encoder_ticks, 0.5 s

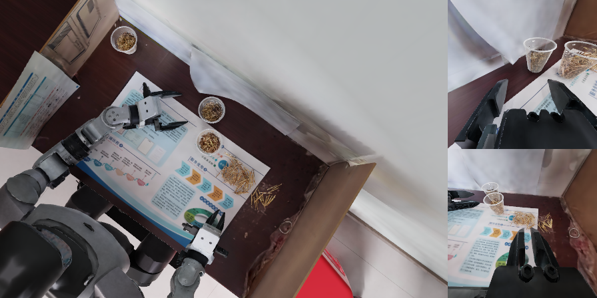R joints 32 -50 -9 -49 57 28 -17, 218 -198 106, 85 14 -50, 16 -99 1, 10. L joints -25 15 -12 16 -7 13 -28, 366 40 32, 70 -63 -34, -67 -74 -1, 66. Camera 288 -172 1187, 5 5 -100, 61 -80 -1
2417,1483,1943,1491,2694,2364,1851,10,1765,2222,1916,2231,1970,2195,1726,66

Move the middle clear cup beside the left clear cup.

2417,1483,1943,1491,2694,2364,1851,11,1719,2215,1901,2323,1961,2135,1671,67
